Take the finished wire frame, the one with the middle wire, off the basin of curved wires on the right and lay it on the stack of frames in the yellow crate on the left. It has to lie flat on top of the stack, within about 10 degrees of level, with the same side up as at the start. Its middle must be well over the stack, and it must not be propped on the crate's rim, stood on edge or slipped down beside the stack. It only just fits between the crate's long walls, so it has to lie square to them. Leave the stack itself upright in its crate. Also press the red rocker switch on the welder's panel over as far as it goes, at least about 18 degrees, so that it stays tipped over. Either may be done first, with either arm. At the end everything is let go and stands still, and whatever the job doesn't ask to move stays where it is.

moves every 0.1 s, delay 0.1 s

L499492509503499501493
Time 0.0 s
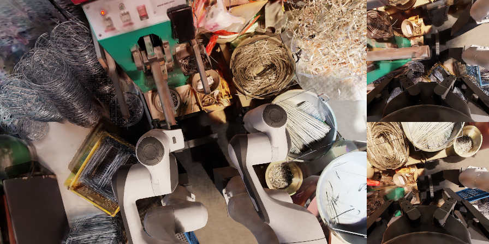C584 R561738276500600501514501401085e579657158 L475720263496599515518515403085e498663136

L497485519506499501493
L495471535510498502481
L493462547513497502486
L492457556515496503476
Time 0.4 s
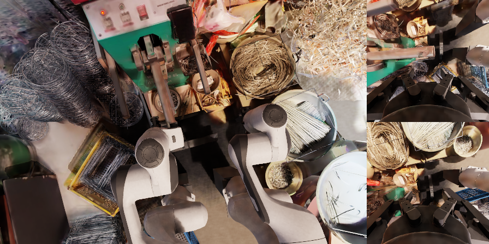C584 R561738276500600501514501401085e579657158 L474715269495597523518523404071e498662136

L491456561515496503485
L491459564514496503476
L490461567513495503483
L490468563511495502482
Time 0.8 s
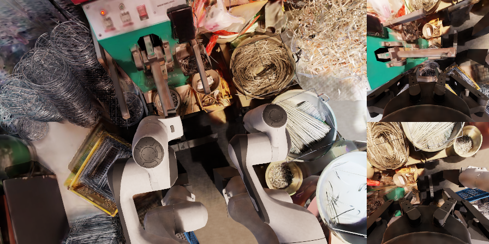C584 R561738276500600501514501401085e579657158 L472701285492591540519541411044e497659142

L490474559509496502491
L489479554508496502492
L489481553508496502493
L489482552508496503493
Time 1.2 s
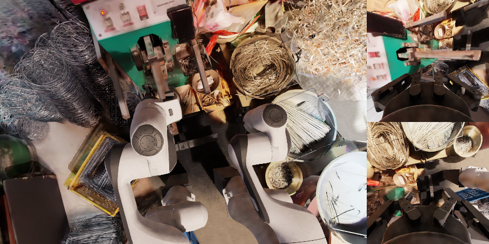C584 R561738276500600501514501401085e579657158 L470692300489586550520551417031e496654152

L490483552507496503493
L489484553507496503494
L489484554507496502494
L489485554507497502500
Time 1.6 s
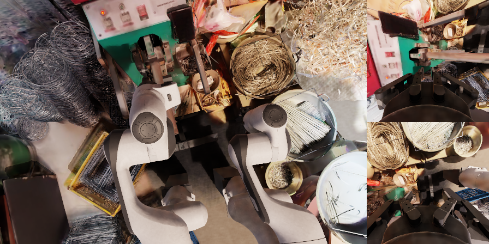C584 R561738276500600501514501401085e579657158 L468686314487580558521559422020e495651161

L488486555507497502495
L488487556507497502495
L489487556506496502500
L489488556506496502495
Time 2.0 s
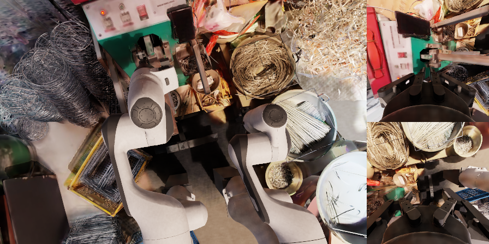C584 R561738276500600501514501401085e579657158 L465681327485575564521566428013e493649171

L489487557507496502495
L489487557507497502500
L489488557507497502495
L489489553506497502495
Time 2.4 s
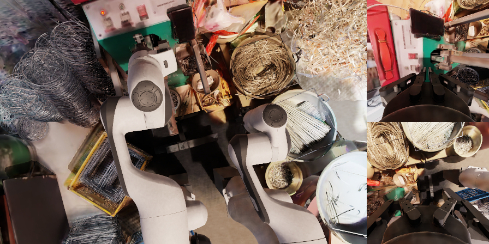C584 R561738276500600501514501401085e579657158 L463677341482570569521571433007e491648182

L490490548506497502500
L491492542505497501500
L493494534504498501500
L494495529503498501500
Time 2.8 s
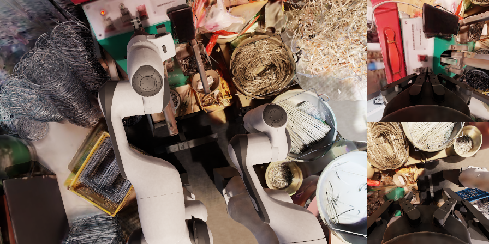C584 R561738276500600501514501401085e579657158 L461674352480566573521575438002e489649192

L494496525503498501490
L495496522503498500497
L495497520
L495498519
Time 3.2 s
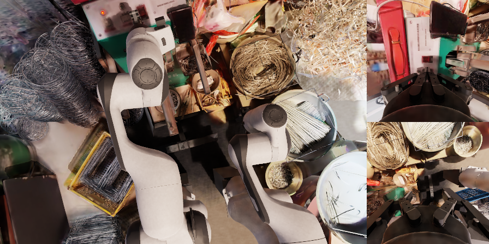C584 R561738276500600501514501401085e579657158 L461672357480564574521577440001e488650196

L495498518502498501500
L495499518
L496500516
L497501513
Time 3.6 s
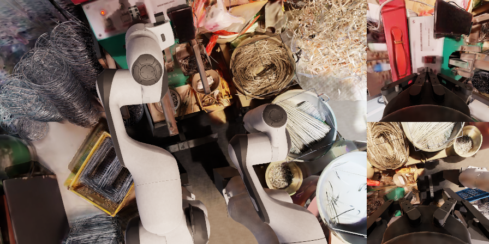C584 R561738276500600501514501401085e579657158 L460671360479563575521578441001e488650199

L497501511
L497501509
L497501508
L497502507
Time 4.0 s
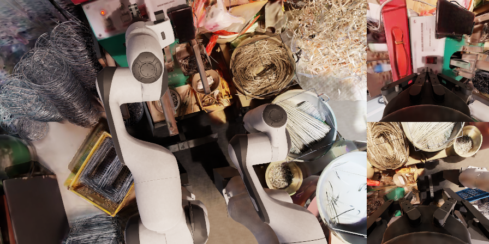C584 R561738276500600501514501401085e579657158 L460671361479562575521578441001e487650200

L497502507
L498502505
L499500503
hold
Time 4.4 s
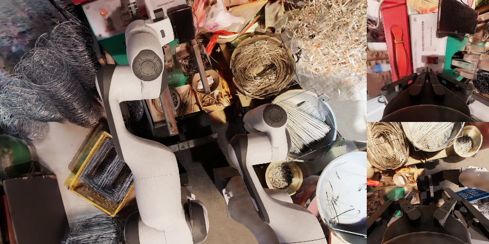C584 R561738276500600501514501401085e579657158 L459672363478562575521578442001e487651201

hold
hold
hold
hold
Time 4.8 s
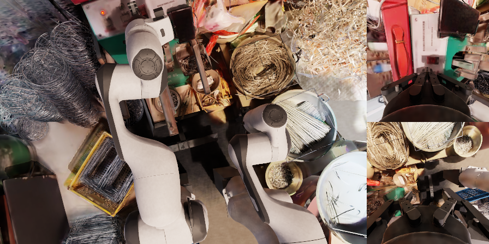C584 R561738276500600501514501401085e579657158 L459671363478562575521579442001e487651202

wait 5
L501504504
L503507509
L505511518500501500499
L506514525
L505513527
L503511527
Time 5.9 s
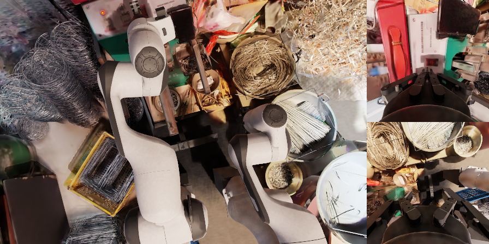C584 R561738276500600501514501401085e579657158 L460674366478562575521578441001e487652204

L502509525
L502506522
L502503518
L502503516
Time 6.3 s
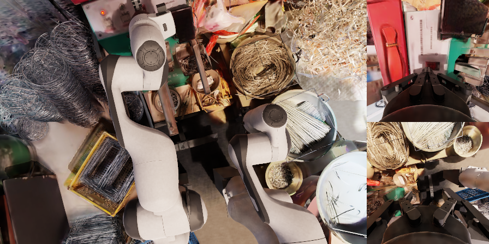C584 R561738276500600501514501401085e579657158 L460678371478562575521578441001e485653209

L502503515
L501504515
L502503513
L502503513
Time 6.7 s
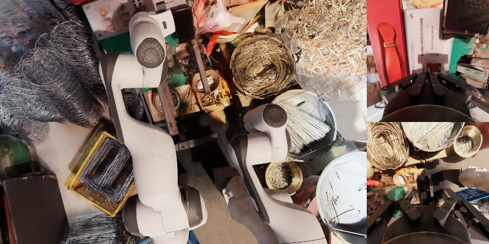C584 R561738276500600501514501401085e579657158 L460679373478562575521578441001e485654211

L501503513
L502503512
L502503511
L502503510
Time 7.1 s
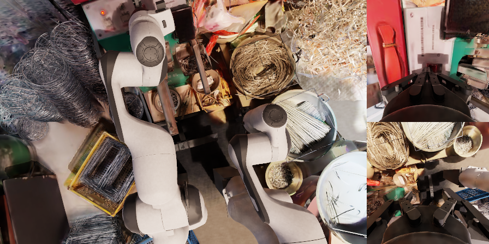C584 R561738276500600501514501401085e579657158 L460679374478562575521578441001e485654212

L502503509
L502503509
L502503508
L502504506
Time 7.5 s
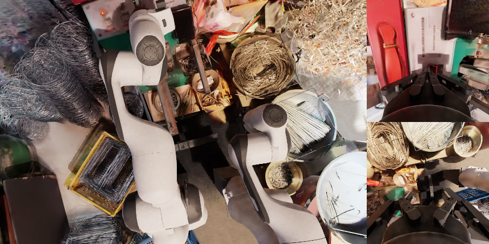C584 R561738276500600501514501401085e579657158 L460679375478562576521579442001e484655213

L501504505
L501504504
L500500500
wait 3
R506506508501504501500 L503493490
R513513517502508503500 L505485481
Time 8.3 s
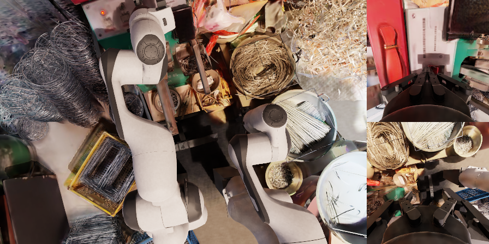C584 R561738276500600501514501401085e579657159 L460679376478561576521579442001e484655213

R520521526502513504493 L510483469498498498499
R525528531502517505493 L514481457496495496499
R527532534501519505495 L517484447493493493499
R526533535501519506500 L518491444491491492514
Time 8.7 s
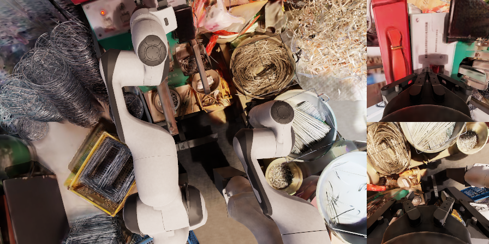C584 R567742283497600505503505400078e578655163 L462675373478562575523578442001e485654211

R525532535501519506500 L518498445490490490506
R524531536502519506500 L518505448490489490500
R524529537502519506491 L518509451490489489500
R524528538502519506491 L518510452489489489500
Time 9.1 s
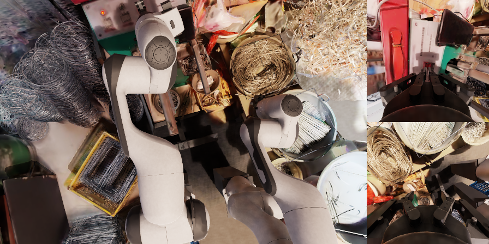C584 R575751293492599508485507401076e577651174 L466673362476569568535571440007e488651203

R525528538502519506494 L518510452489489489500
R526528539502519506500 L518508452489489488507
R526529539501519506500 L519508452490489488507
R526529540501519505500 L520508451490489488506
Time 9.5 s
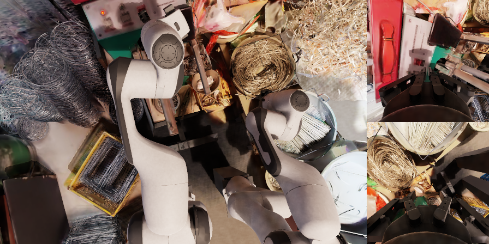C584 R582758303488598514467509406069e577649186 L470675353476577559549562439012e489650199

R526530540501519505491 L520508451490489488500
R526530541502519505491 L521508451490489488500
R527531541502519505494 L521508451490489488500
R528531541502519505496 L522508452490489487507
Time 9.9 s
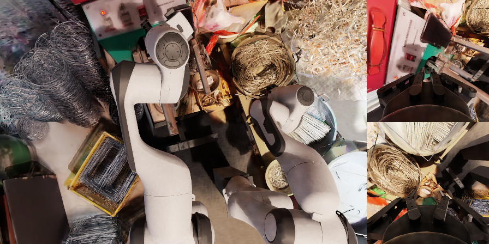C584 R589766313486597519451509414060e578649200 L474677344478584550562552441015e491649196

R528531541502519505500 L522508452489490487507
R528531541502519505500 L522508452489490487505
R529531541502518505495 L522508452490490488500
R529531541502518505495 L522507453490489488500
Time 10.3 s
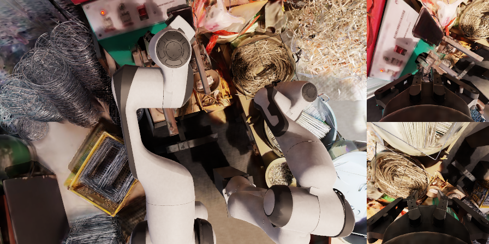C584 R597773323484596524434508425055e579651214 L478679335482590540573539445022e491649193

R530531541502517505500 L523507453490489488500
R530531541503517505500 L524507452490490488508
R530532542503516505500 L524507452490490488508
R529532542503516505500 L524507452490490487506
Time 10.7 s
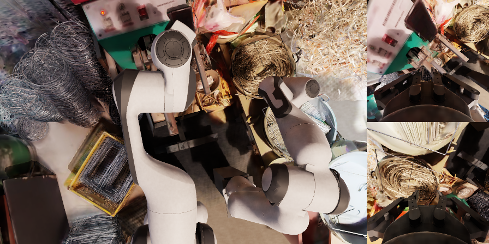C584 R604781333484594530421506439051e580655227 L483681327488594531583527451027e492649190

R528532542503516505491 L523507453490490488500
R526530539503515504491 L522507455491491488500
R522527535503513504494 L519506458492492490500
R519523531502511503500 L517505462493493491500
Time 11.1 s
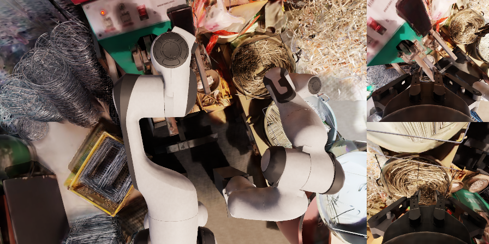C584 R612788343485593535412503453042e582662239 L487682319495597522590515459030e493648188

R514518525502508503500 L514504466494495492500
R511515522502507502500 L513504469495496493506
R509512519502507502500 L511504471495497494506
R508511516502507502500 L510503472495498494500
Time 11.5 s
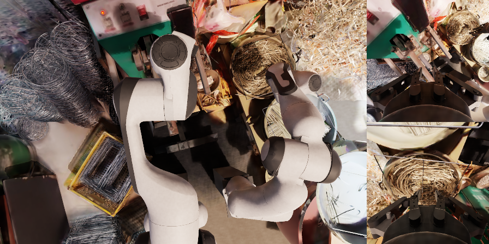C584 R616793349486592537409502459042e583666245 L490683314498598518593508464034e493648186

R507510514501506502500 L510503473496498494500
R506510513501506502500 L510502474496498495500
R506509513501506502500 L510502474496498495500
R506509513501506502500 L510502474496498495500
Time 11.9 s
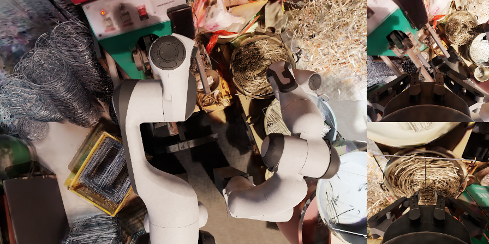C584 R618795351486591538407501463042e584669248 L491684312500599516594505466036e493648185

R505508511501505502500 L509502476497499495500
R504507508501504501500 L508501478498500496500
R502506506 L507501479498500496500
R501505505 L507501479498500496500
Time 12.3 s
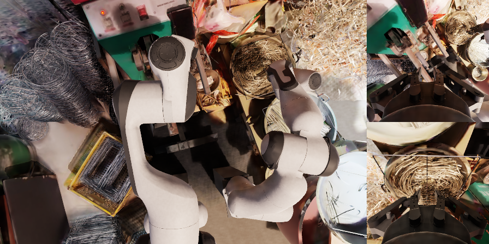C584 R620796353486591539406501466042e585670249 L492684311501599515595503468036e493648185

R500504505 L507501480498501496500
R500503505 L507501480498501497500
R501503504 L505500483
R501503502 L502500487
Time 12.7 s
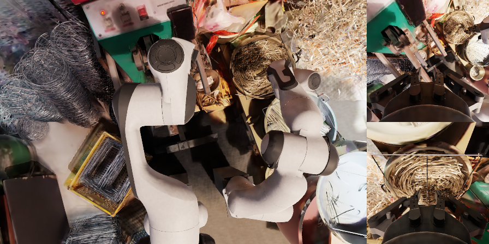C584 R619796354487591540405500467042e585671250 L493684308504599513595501468036e493648183

R501502501 L500500493
L499501498
L499502502
L500501504
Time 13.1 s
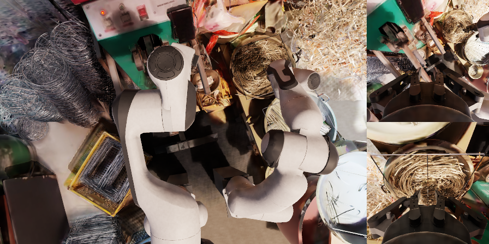C584 R620797354487591540405500468042e585671250 L493684305504599513595500468036e494648180

L501501504
L501500504
L501500504
L500500504
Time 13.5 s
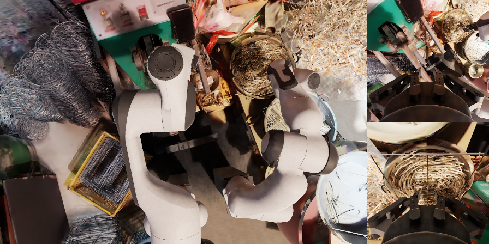C584 R620797355487591540405500468042e585671250 L493684305504599513594500467036e494648180

L500499504
L500499504
L500498504
L500497504
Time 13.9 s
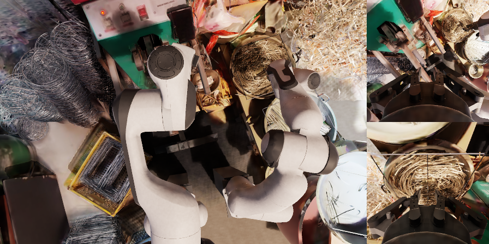C584 R620797355487591540405500468042e585671250 L493685305504599512594500467036e494648180

L500497503
L500498502
hold
hold
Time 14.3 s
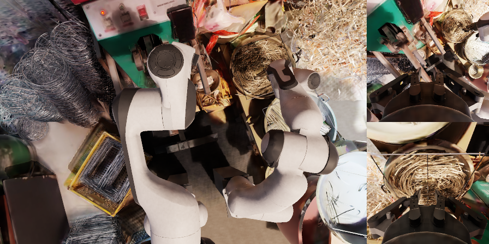C584 R620797355487591540405500468042e585671250 L493684306504599513594500467036e494648181

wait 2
R498508503
R497517507
R496528512
R497536517
R500538519
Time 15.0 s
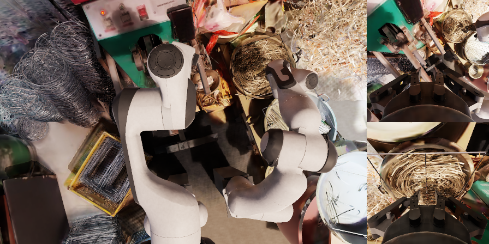C584 R618800355487591540405500469042e585673252 L494684306504599513594500467036e494648181

R502535519
R504530517
R504524516
R504519514
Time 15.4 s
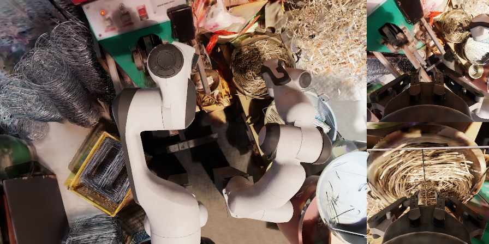C584 R617809358487591539405499470042e586679257 L494684306504599513594500467036e494648181

R503515513
R503514511
R503513511
R503514510
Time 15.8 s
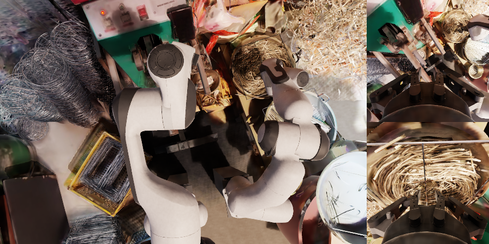C584 R617812361487591539405499470042e587682260 L494684306504599513594500467036e494648181

R503513509
R503511508
R503509507
R503506506
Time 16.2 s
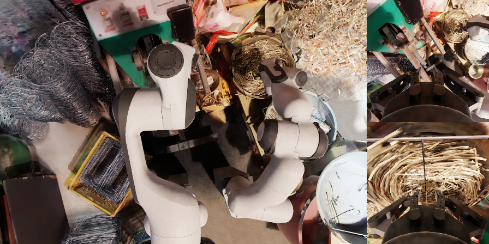C584 R616815362487591539405499470042e587684261 L494684306504599513594500467036e494648181

R503505505
R503504505
R504504504
R503505504
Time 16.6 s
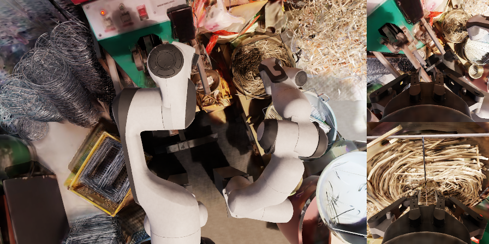C584 R616815362487591540405500469042e587685261 L494684306504599513594500467036e494648181

R503504503
R501503502
hold
hold
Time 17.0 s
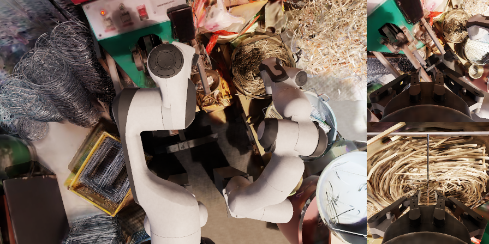C584 R617816363487591540405500468042e588686262 L494684306504599513594500467036e494648181

R499498500
R500498499
R500499499
R500499498
R500499498
R500499498
R500499498
R500499498
R500499498500500500460
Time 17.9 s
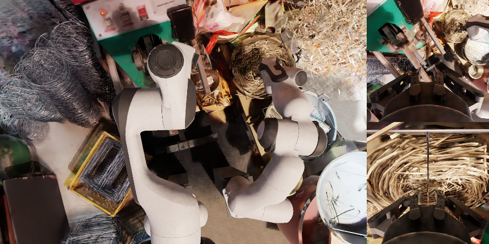C584 R617816363487591540405500468042e588686262 L494684306504599513594500467036e494648181

R500499498500500500460
R500499498500499500460
R499499498500499500469
R499499498500499500478
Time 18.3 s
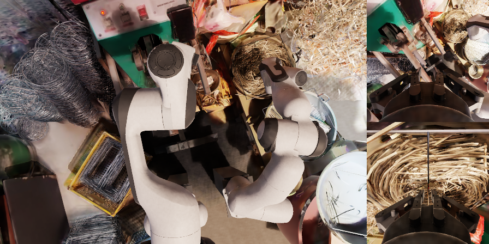C584 R617816363487591540405500468017e588686262 L494684306504599513594500467036e494648181

R499499498499500501488
R499499498
R499499498
R499499498
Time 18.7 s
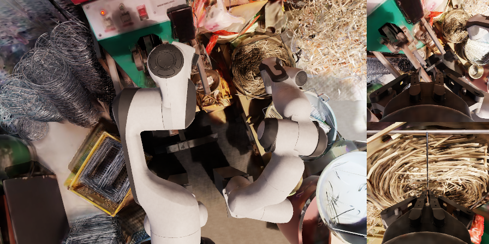C584 R618816363487591540405501468004e588686262 L493684306504599513594500467036e494648181

R499499498
R499499498
R499499499
hold
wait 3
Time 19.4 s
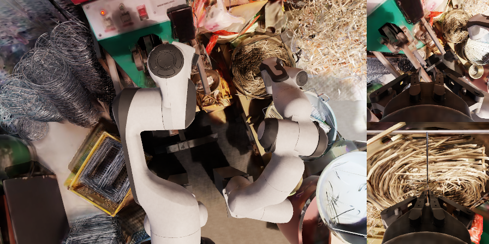C584 R617816363486591540405499468004e588686262 L493684306504599513594500467036e494648181

hold
hold
hold
R500488500 L501500498499496499500
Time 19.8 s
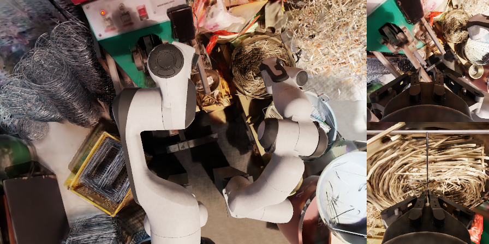C584 R617816363486591540405499468004e588686262 L493684306504599513594500467036e494648181

R500475500 L503501497499491499500
R499461500 L505502495498487499500
R498451499501499499496 L507503494498485498500
R496446498 L507503493497484498500
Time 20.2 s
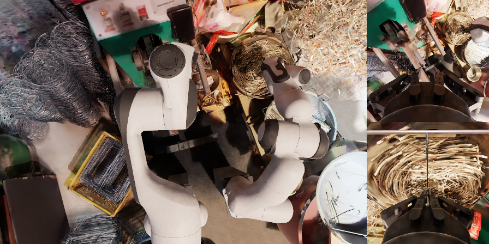C584 R618810363486591539405499468004e587683260 L494685306504599513597499475036e494648181

R496460497 L504502494498489499500
R495462493500498500496 L503502493497488499500
R494462490500496500496 L503502492497487498500
R494458489500495500496 L504502491496484498500
